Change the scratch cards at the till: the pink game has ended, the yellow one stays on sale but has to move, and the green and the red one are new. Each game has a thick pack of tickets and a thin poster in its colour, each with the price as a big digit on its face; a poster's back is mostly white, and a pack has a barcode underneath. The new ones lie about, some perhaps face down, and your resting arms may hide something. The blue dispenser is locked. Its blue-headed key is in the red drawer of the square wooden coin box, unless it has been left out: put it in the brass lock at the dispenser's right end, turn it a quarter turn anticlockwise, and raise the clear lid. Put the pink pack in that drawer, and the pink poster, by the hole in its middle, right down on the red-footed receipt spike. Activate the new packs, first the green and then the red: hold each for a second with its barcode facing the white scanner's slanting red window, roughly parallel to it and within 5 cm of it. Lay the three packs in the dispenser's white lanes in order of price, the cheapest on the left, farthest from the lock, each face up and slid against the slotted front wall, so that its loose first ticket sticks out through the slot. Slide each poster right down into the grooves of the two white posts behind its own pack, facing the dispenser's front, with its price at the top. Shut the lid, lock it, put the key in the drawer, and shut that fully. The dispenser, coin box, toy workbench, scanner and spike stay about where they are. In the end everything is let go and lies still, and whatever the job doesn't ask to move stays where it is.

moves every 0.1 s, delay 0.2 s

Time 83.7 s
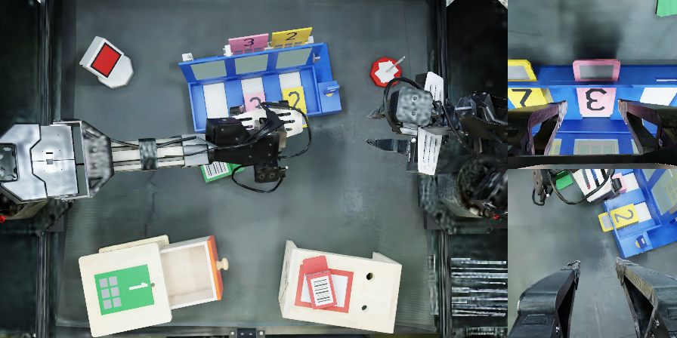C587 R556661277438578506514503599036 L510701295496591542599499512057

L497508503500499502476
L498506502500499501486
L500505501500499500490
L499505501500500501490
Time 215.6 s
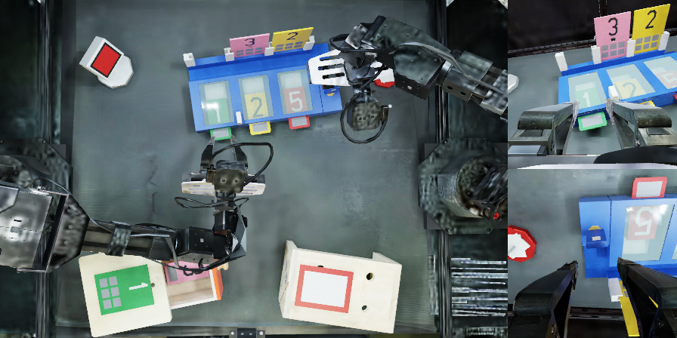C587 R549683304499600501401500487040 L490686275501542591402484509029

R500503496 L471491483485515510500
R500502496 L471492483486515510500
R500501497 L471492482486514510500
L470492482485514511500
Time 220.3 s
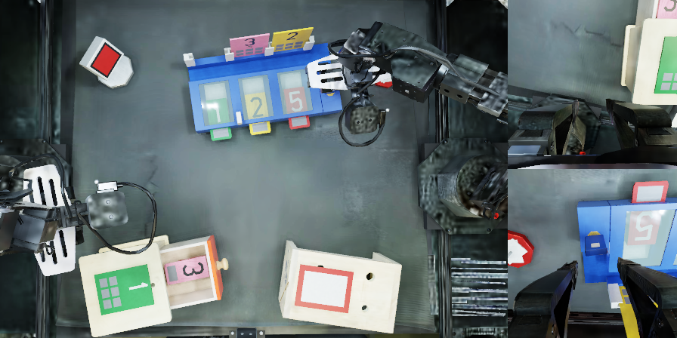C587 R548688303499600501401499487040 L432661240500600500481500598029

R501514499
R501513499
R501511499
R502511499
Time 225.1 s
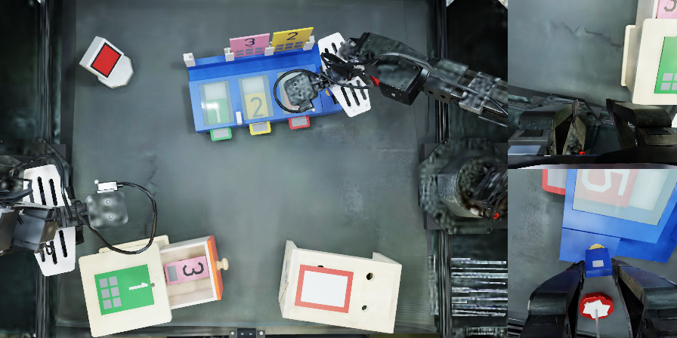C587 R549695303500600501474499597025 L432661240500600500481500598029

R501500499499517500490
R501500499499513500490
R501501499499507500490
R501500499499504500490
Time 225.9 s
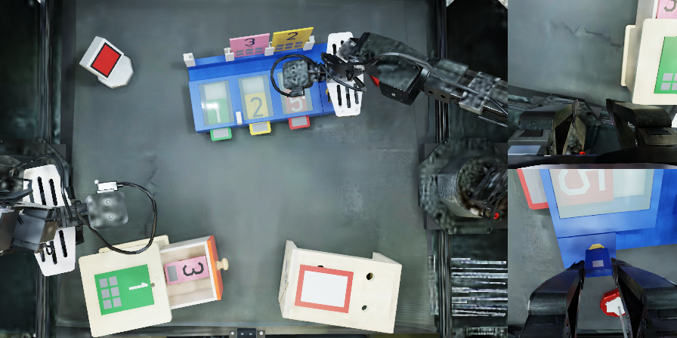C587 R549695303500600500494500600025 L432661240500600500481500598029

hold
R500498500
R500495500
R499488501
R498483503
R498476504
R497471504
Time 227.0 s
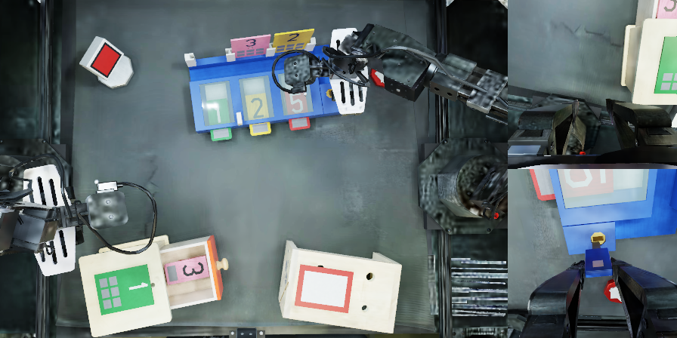C587 R550688301503600497495503600025 L432661240500600500481500598029

R494488507503500503490
R494489507504500503490
R494490507504500503490
R494490506503499504490
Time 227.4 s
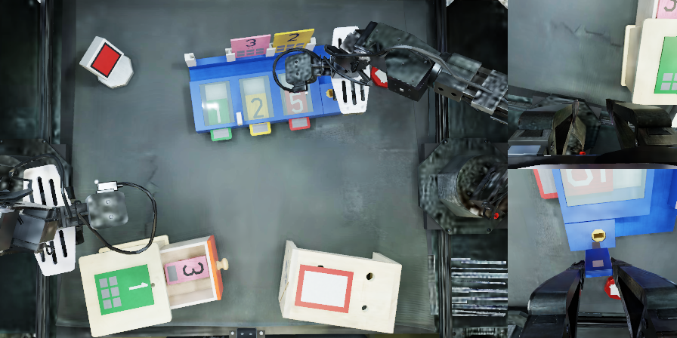C587 R550687301503600497496503600025 L432661240500600500481500598029

R495492505503499503490
R497495503
R498497503
hold
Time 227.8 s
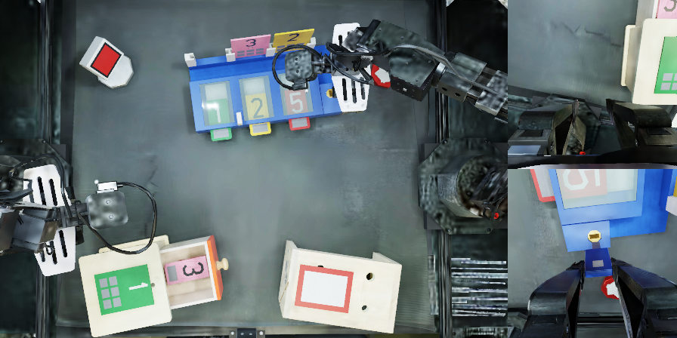C587 R549685303500600500495500600025 L432661240500600500481500598029

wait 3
R496497494499500501490
R491493488
R483486479499499504490
R478483472499499505490
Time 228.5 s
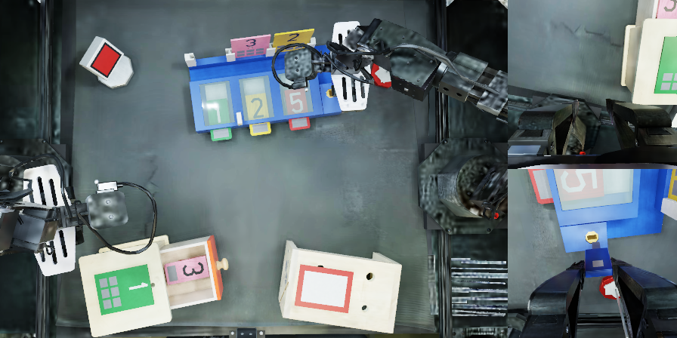C587 R548684302499600500495500600025 L432661240500600500481500598029

R477482471499499505490
R477483470499499505490
R477484469499499505490
R475483468499499506490
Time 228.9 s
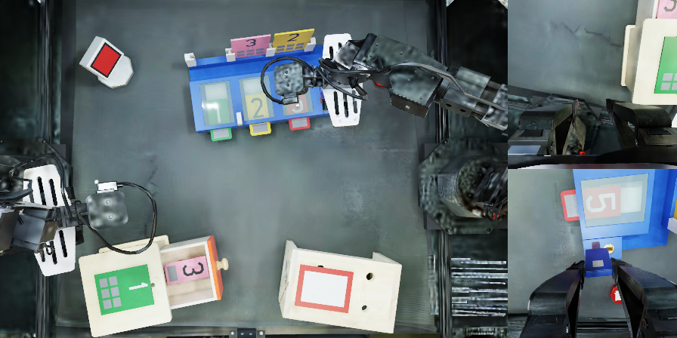C587 R540677292492600500493500600025 L432661240500600500481500598029

R482488477499500504490
R482489476498500504490
R479488474499500505490
R475486468499499506490
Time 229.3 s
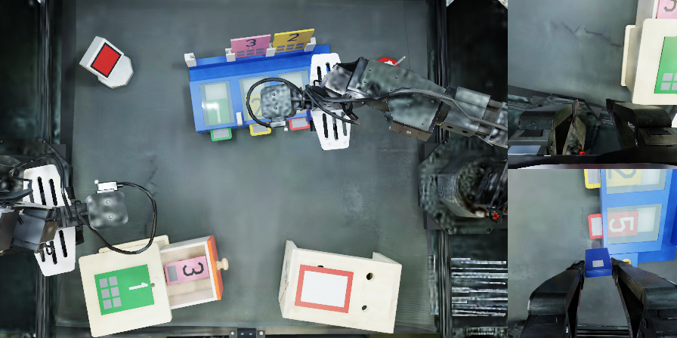C587 R533673283487599499493500600025 L432661240500600500481500598029

R481490475499499504490
R480491475499499505490
R478491474499500505490
R473490468498499506490
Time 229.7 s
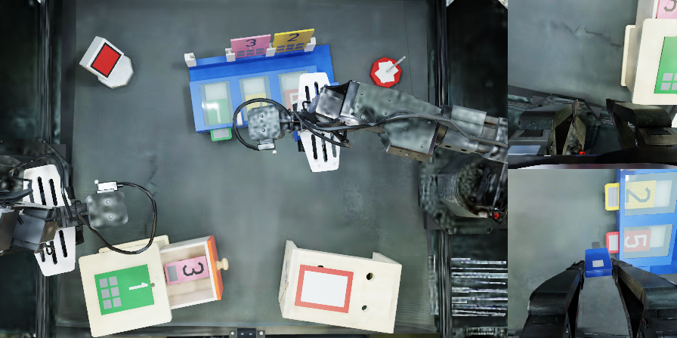C587 R527669275482598498491500600025 L432661240500600500481500598029

R480494475499499504490
R480498475499500504490
R477499473499500504490
R472499468499499505490
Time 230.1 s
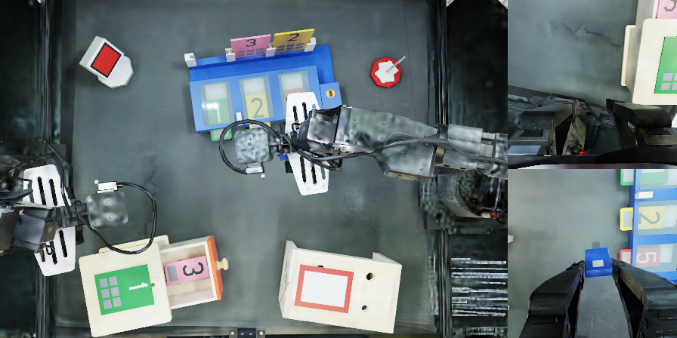C587 R520665266475597497490500599025 L432661240500600500481500598029

R480500475499499503490
R480501476499499504490
R476502474499500505490
R471501468499499506490
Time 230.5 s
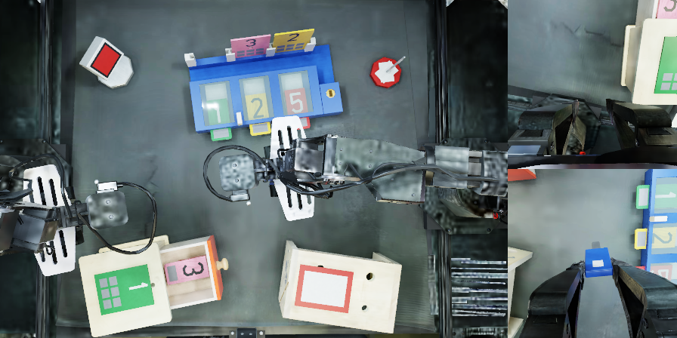C587 R512664256469595496489501599025 L432661240500600500481500598029

R479502473499499504490
R480504474499499503490
R477505474499500504490
R472505468499499506490
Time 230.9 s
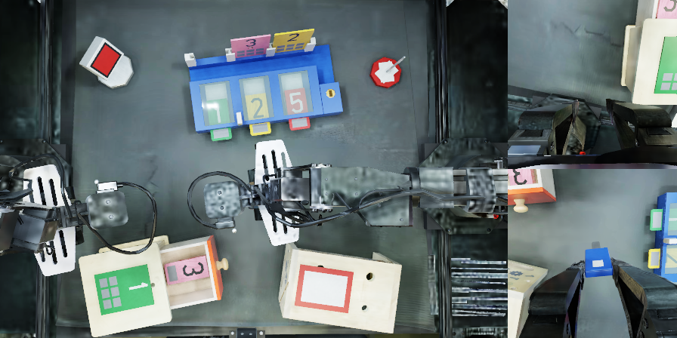C587 R505664248465593494487501599025 L432661240500600500481500598029

R480504474499499504490
R480506474499499504490
R476507473499500505490
R472509468499499506490
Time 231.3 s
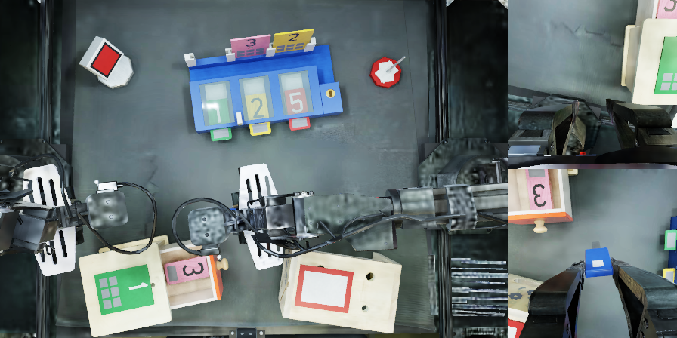C587 R498665238459591493485501599025 L432661240500600500481500598029

R480507473499499504490
R480508474499499504490
R477509474499500505490
R473511469499499506490
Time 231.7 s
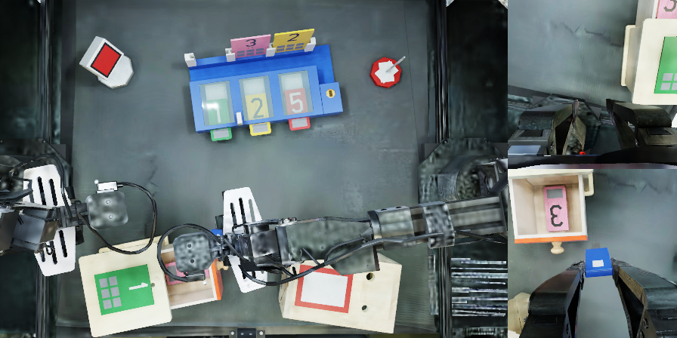C587 R491667229454589492484501599025 L432661240500600500481500598029

R481509475500499504490
R481510474500499504490
R478514473499500505490
R476516471499499506490
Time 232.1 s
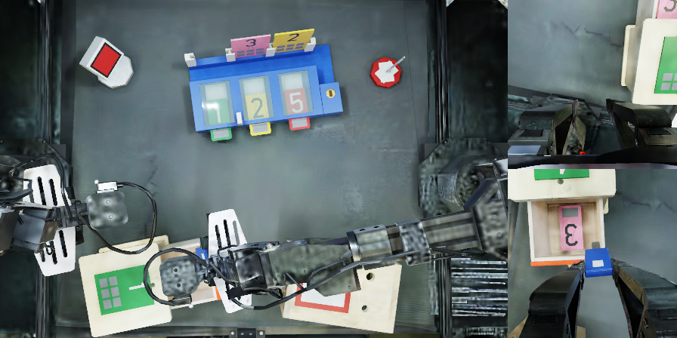C587 R482671220449586491483500599025 L432661240500600500481500598029

R480520473499499505490
R483525478499499504490
R489530488
R494530494
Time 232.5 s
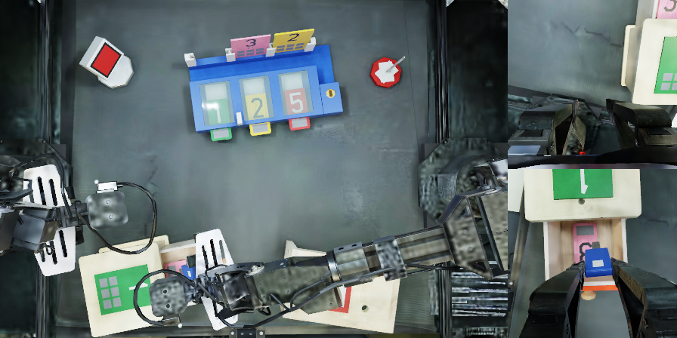C587 R477677212446583489482501598025 L432661240500600500481500598029

R498522497
R499521498
R498521498
R498521498
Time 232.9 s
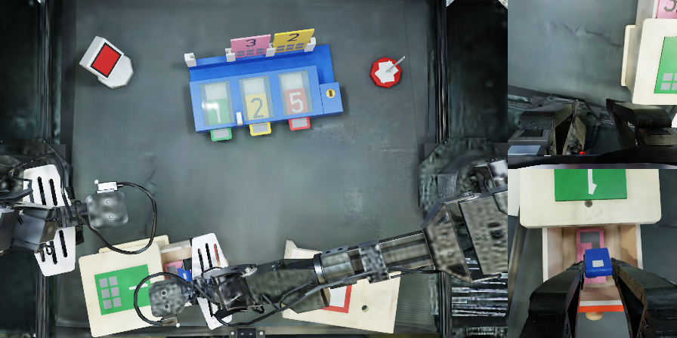C587 R474684211444582489481500598025 L432661240500600500481500598029

R497518498
R497515498
R497511498
R495507498
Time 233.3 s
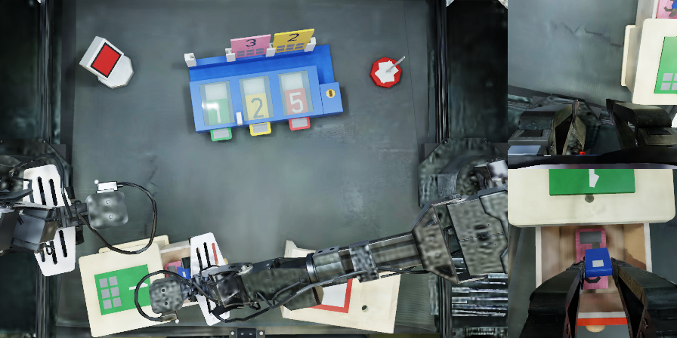C587 R473690210445583489481500598025 L432661240500600500481500598029

R495505498
R494504498
R494505498
R495503498
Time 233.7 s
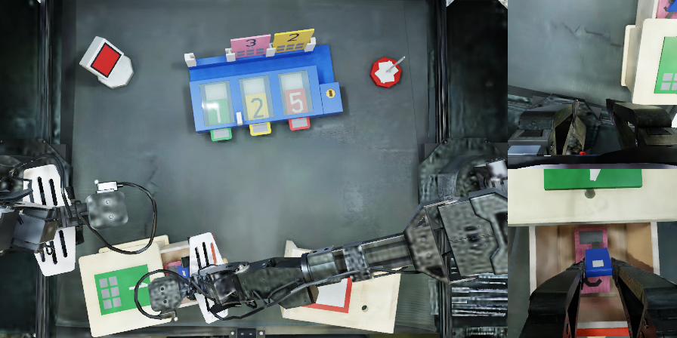C587 R472692210445583489481500598025 L432661240500600500481500598029

R497501499
R498500499
R498499499
R498499499
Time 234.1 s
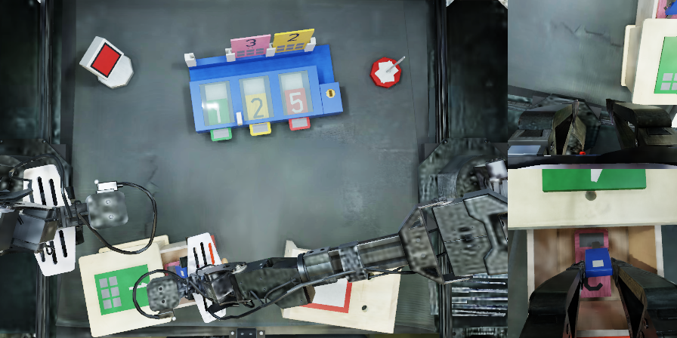C587 R472693210445583489481500598025 L432661240500600500481500598029

R498499499499501501514
R499500500500501501514
R499500500500500500510
hold
hold
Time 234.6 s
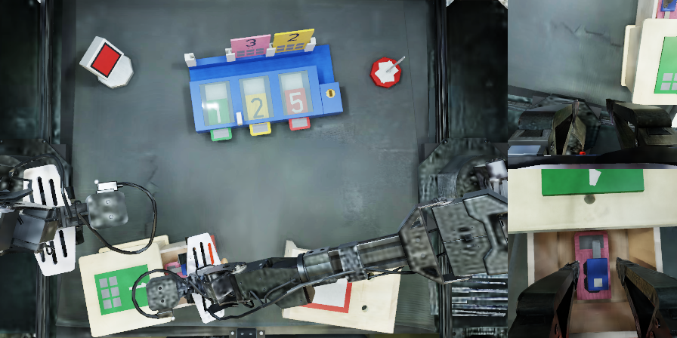C587 R471693210444582489482501598038 L432661240500600500481500598029

hold
hold
hold
hold
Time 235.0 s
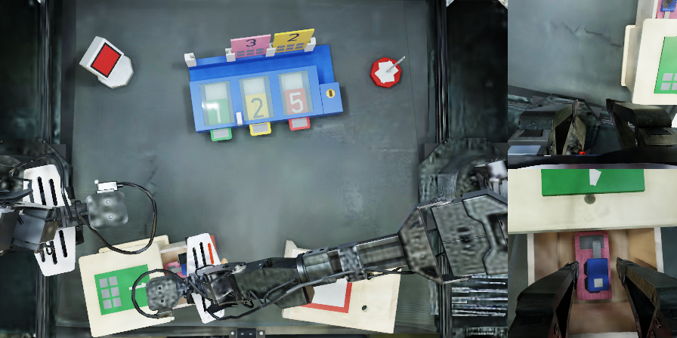C587 R471693210444582489482501598038 L432661240500600500481500598029

hold
R503495500
R505491501
R509480501
R513469502500501501500
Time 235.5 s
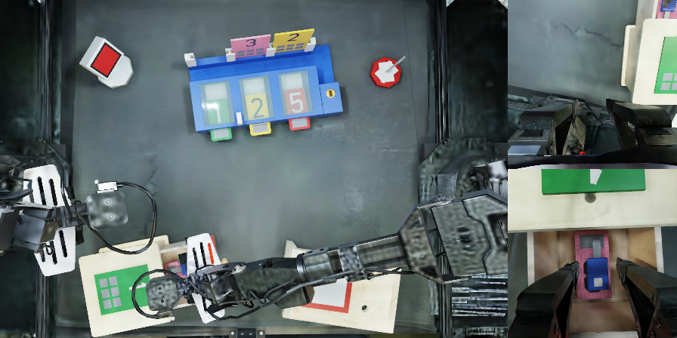C587 R472693210445583490482501598038 L432661240500600500481500598029

R514457501
R514452500500500500500
R523460502500500495470
R531468503501500491470
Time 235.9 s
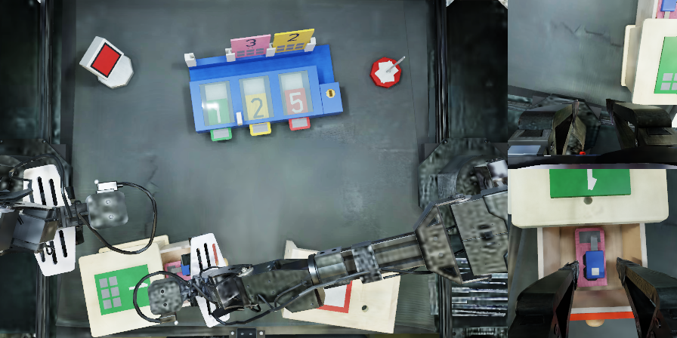C587 R476682211446584490483500598032 L432661240500600500481500598029

R537486504501500489483
R538501504502500488500
R539513504502500488500
R537522504502499489500
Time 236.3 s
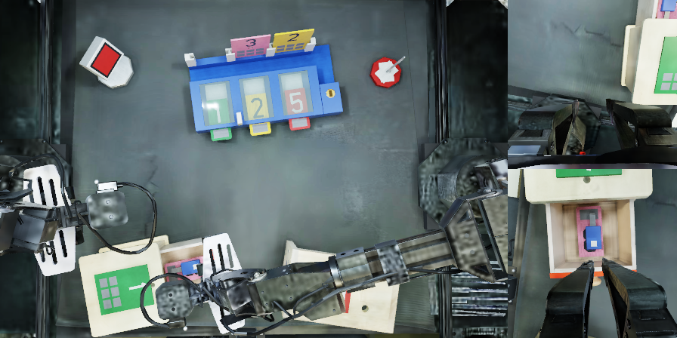C587 R486678213456589492483501599008 L432661240500600500481500598029

R533527504501499490500
R529528504501500491500
R521527503501500494500
R515529502501500496500
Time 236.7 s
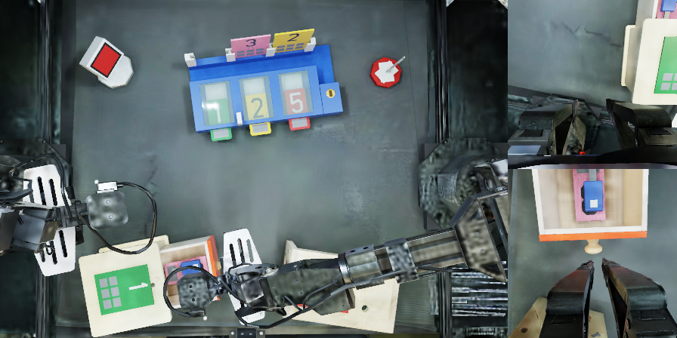C587 R497687215468595494483501599008 L432661240500600500481500598029

R507527500
R502526498
R495520497
R489514497
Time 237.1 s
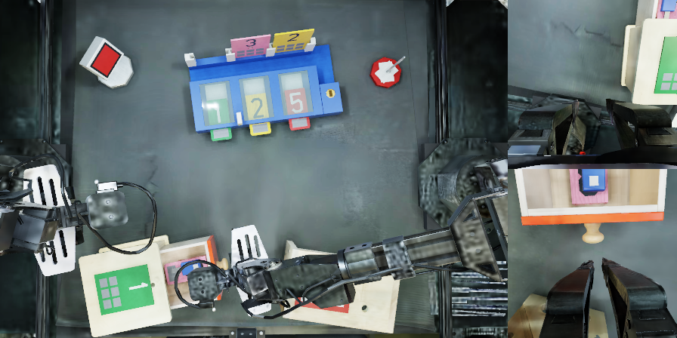C587 R498695215470595494482500598008 L432661240500600500481500598029

R479507495
R474504495
R470503495
R468501495
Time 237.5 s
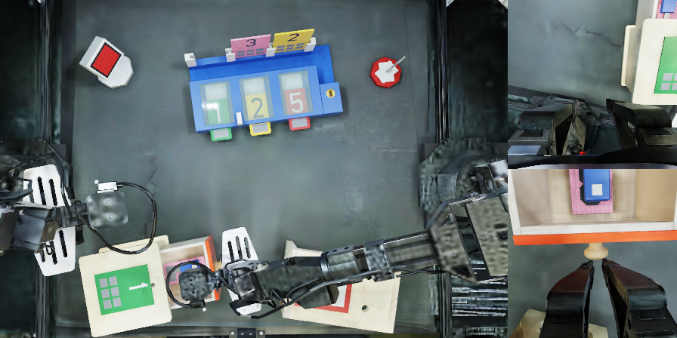C587 R492697213471596495483500598008 L432661240500600500481500598029

R468501496
R470500498
R479501499
R482500500
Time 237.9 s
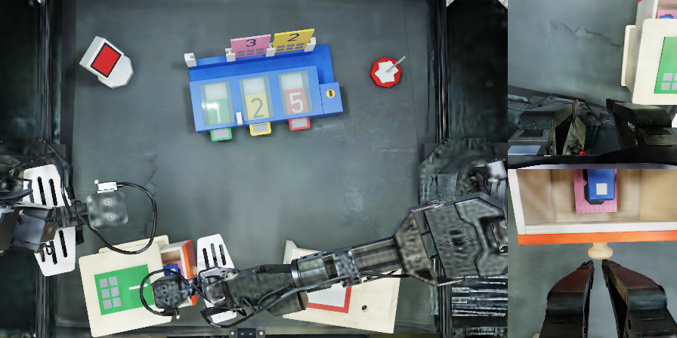C587 R481698210471596495482500598008 L432661240500600500481500598029

R483500501
R484499502
R486499502
R491499502
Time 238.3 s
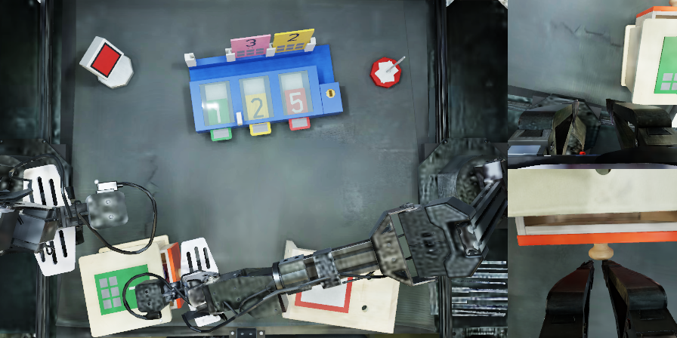C587 R475698209471596495482500598008 L432661240500600500481500598029

R493498502
R493499503
R492499503
R492499503
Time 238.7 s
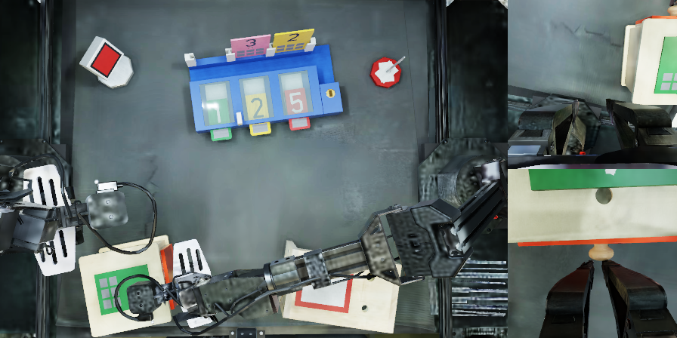C587 R473698208472596495482500598008 L432661240500600500481500598029

R493498502
R494498503
R495499503
R496498504
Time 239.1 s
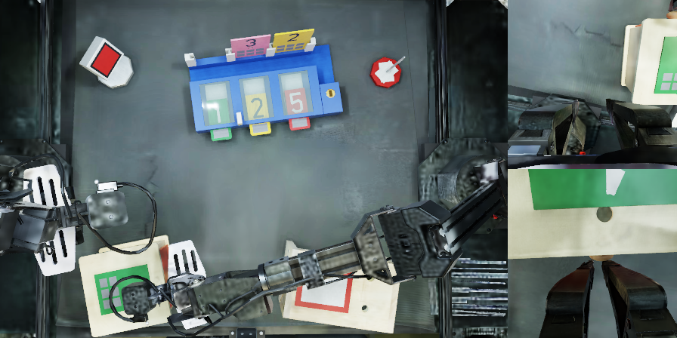C587 R471698208472596495482500598008 L432661240500600500481500598029

R497499504
R498498504
R498497504
R498498504
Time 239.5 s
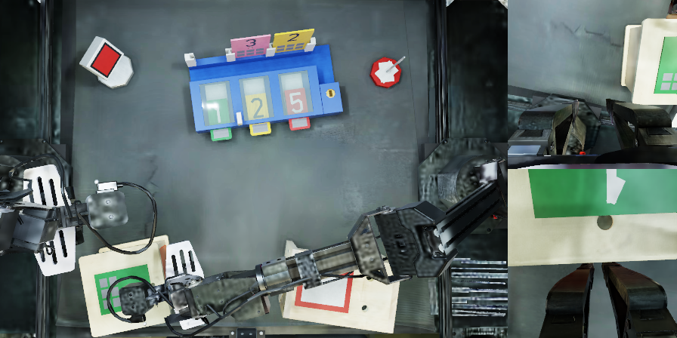C587 R470698208472596495482500598008 L432661240500600500481500598029

R499498504
R499498504
R499498504
R499497502
hold
R501499498
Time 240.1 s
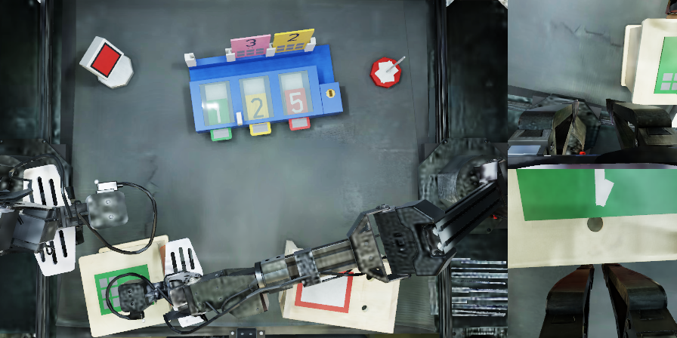C587 R470698209472596495483500599008 L432661240500600500481500598029

R500498498
R500498498
R501498498
hold
hold
R500498499
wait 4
R499499500
R498500498
R496499499
R496501499
R496504499
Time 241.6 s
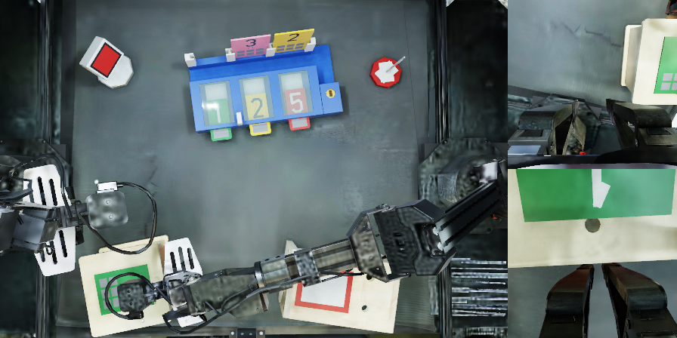C587 R469697209471596495483500599008 L432661240500600500481500598029

R497507499
R498508500
R499508500
R499508500
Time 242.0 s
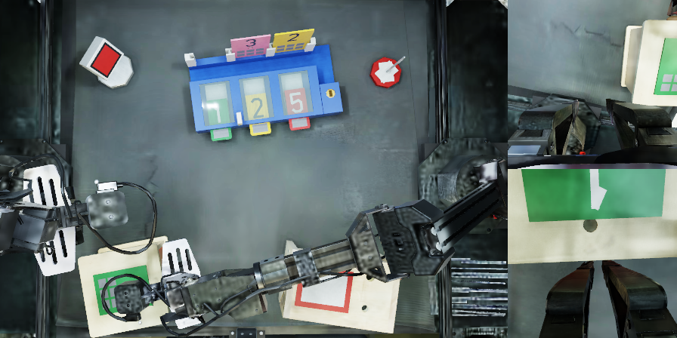C587 R469696209471596495483500599008 L432661240500600500481500598029

R499509499
R499508499
R500508500
R501506500
R501504499
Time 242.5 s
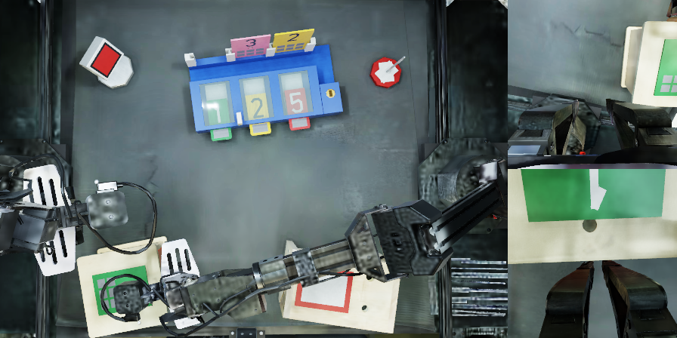C587 R468697209471595495483500599008 L432661240500600500481500598029

R501502501
R501502501
hold
hold
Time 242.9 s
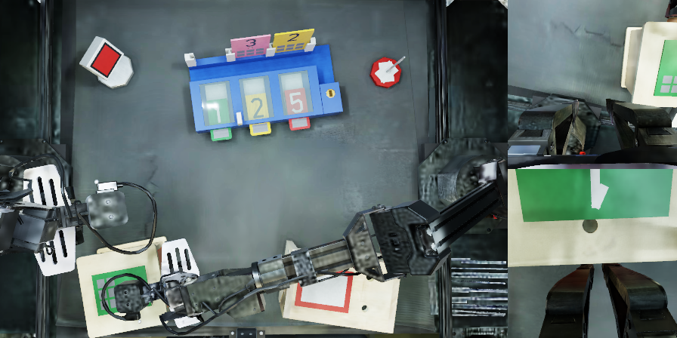C587 R468698209471596495483500599008 L432661240500600500481500598029

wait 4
R505496500
R510495501
R517481503
R521466503
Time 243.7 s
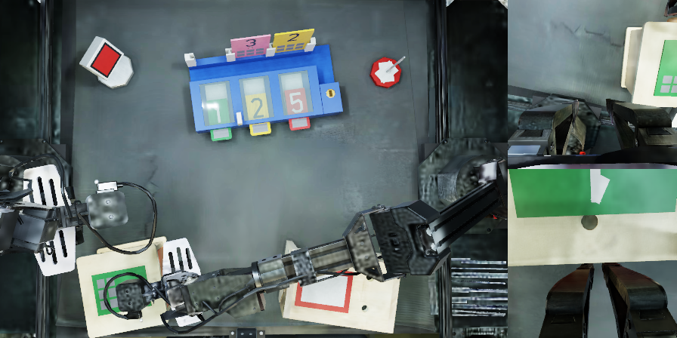C587 R471699210473596495483500599008 L432661240500600500481500598029

R524452506499500502519
R526447509499500501519
R528454516500500500511
R529465522
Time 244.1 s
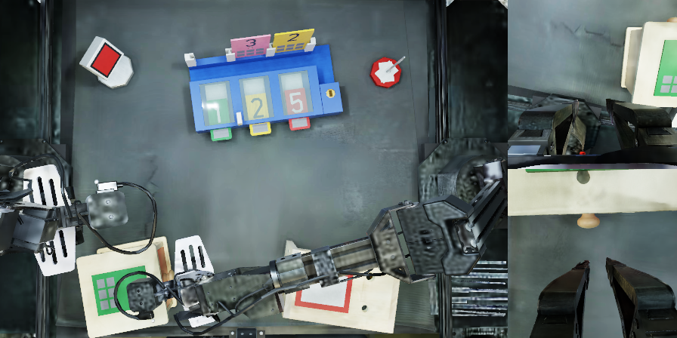C587 R478688212472596495483500598026 L432661240500600500481500598029

R528473526500501498500
R527478531
R527481533500502498500
R529483533
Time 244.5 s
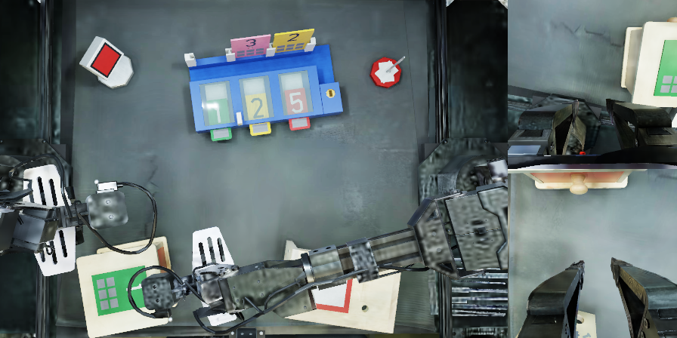C587 R488677220474597495482500598027 L432661240500600500481500598029

R521488524500501498500
R520489524
R523489528500501497500
R526487533500502497500
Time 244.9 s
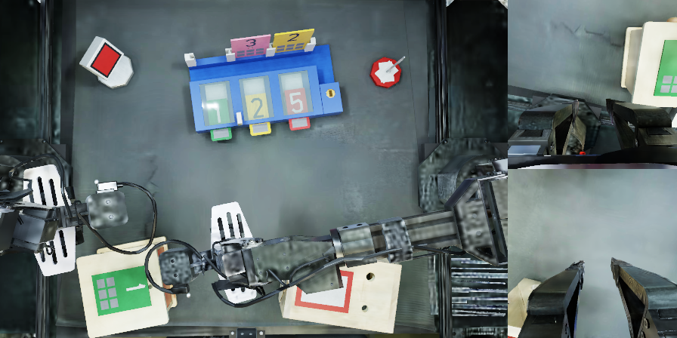C587 R495673228476597496482500598027 L432661240500600500481500598029

R520491526500502498500
R519492527500501498500
R521492529500501497500
R523490535500502497500
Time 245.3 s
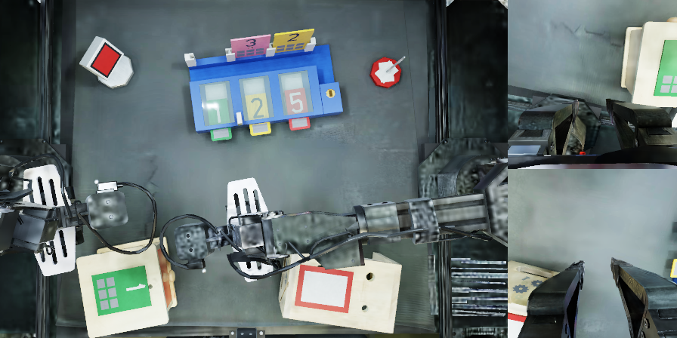C587 R502669238478598496483500599027 L433661240500600500481500598029

R517493528500502497500
R517495528500501497500
R518495530500501497500
R520494537500502496500
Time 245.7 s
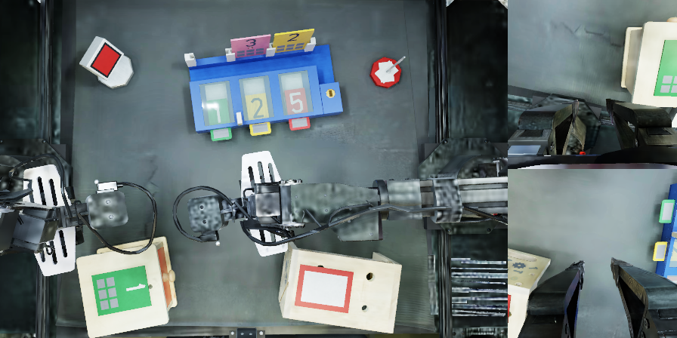C587 R508665248481598497483500599027 L433661240500600500481500598029

R515496530499502497500
R513498531499502497500
R513497532500501496500
R515497539500501496500
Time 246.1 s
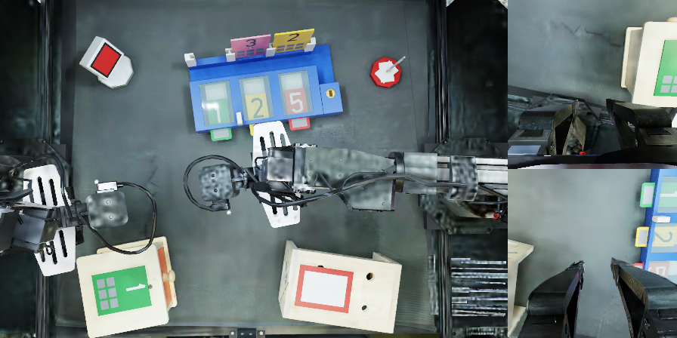C587 R512663259484599497484500599027 L433661240500600500481500598029

R511497530500502497500
R506496532
R504496534500501498500
R505496541500501497500
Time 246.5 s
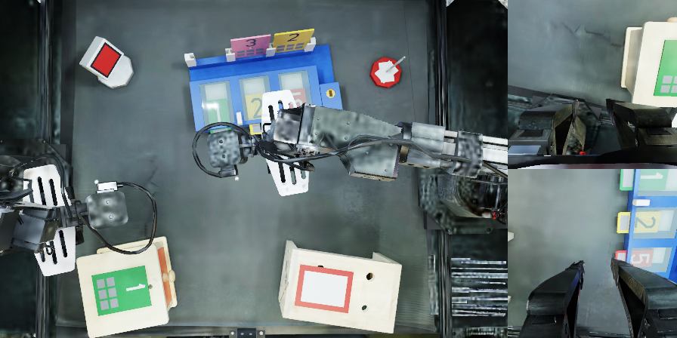C587 R516662271487599498485500599027 L433661240500600500481500598029

R504500532500502497500
R501503532499502497500
R498504535499501496500
R498505542500501496500
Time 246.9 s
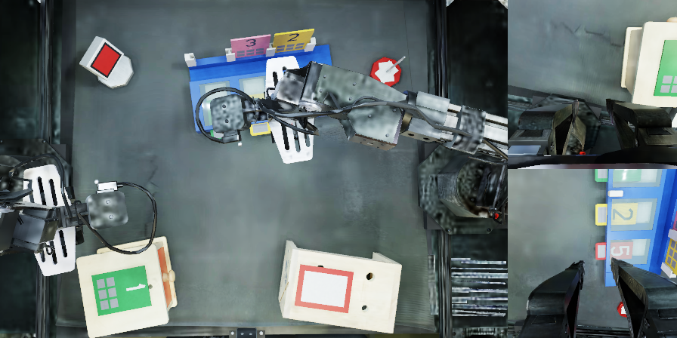C587 R517660282489599499485500599027 L433661240500600500481500598029

R499505534500502497500
R497506533500501497500
R494506534499500496500
R493508540499501496500
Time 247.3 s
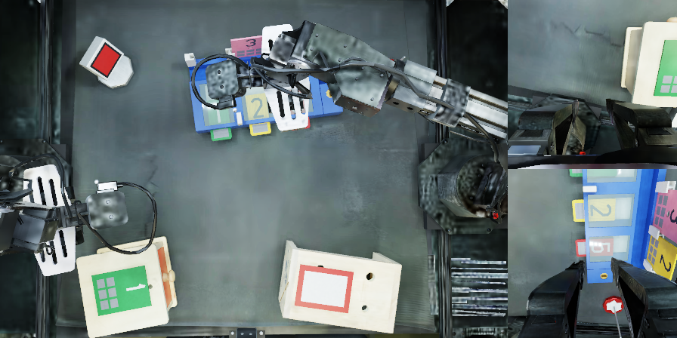C587 R516661293492600499486499599027 L433661240500600500481500598029

R496507533500502497500
R494507533500502497500
R490507534500501497500
R489509536499501496500
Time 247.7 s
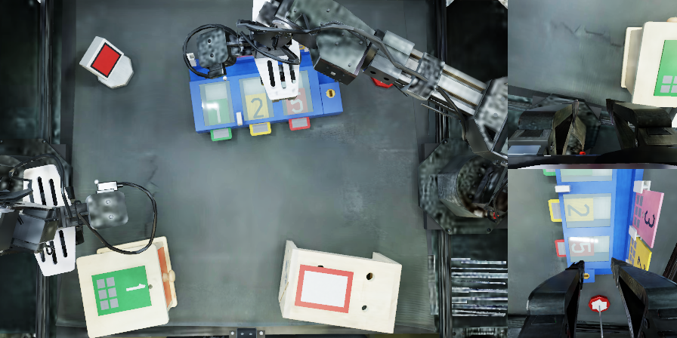C587 R513662304495600500487499599027 L433661240500600500481500598029

R491509537500501497500
R491510531500501497500
R492508525
R495506517
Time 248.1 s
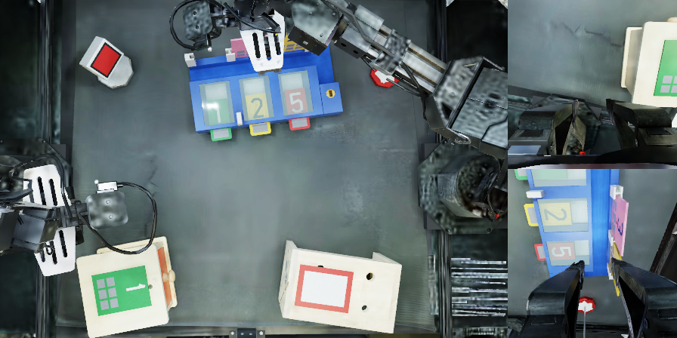C587 R509664317498600500487499599027 L433661240500600500481500598029

R497508513
R498510510499501499500
R499511509
R499510508
